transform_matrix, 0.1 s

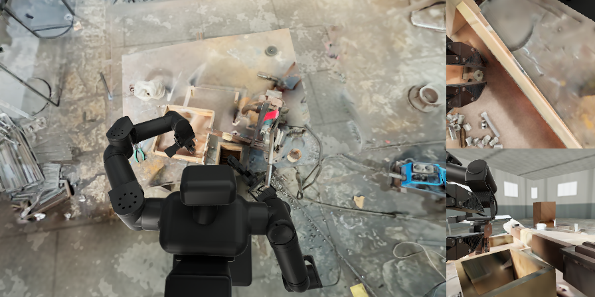R 278 -78 209, 70 70 -14, -10 -10 -99, 35. L 370 157 24, -1 0 -100, 70 71 0, 26. Camera 1 -44 1254, 30 1 -95, 6 -100 1
right matrix: 0.710 -0.099 0.697 0.278 -0.704 -0.099 0.703 -0.078 -0.001 -0.990 -0.140 0.209; gripper: 0.035
left matrix: -0.712 0.702 -0.008 0.370 0.702 0.712 0.002 0.157 0.007 -0.004 -1.000 0.024; gripper: 0.026

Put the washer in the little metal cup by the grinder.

right matrix: 0.710 -0.098 0.697 0.278 -0.704 -0.100 0.703 -0.078 0.001 -0.990 -0.140 0.209; gripper: 0.034
left matrix: -0.712 0.702 -0.008 0.371 0.702 0.713 0.003 0.156 0.008 -0.004 -1.000 0.025
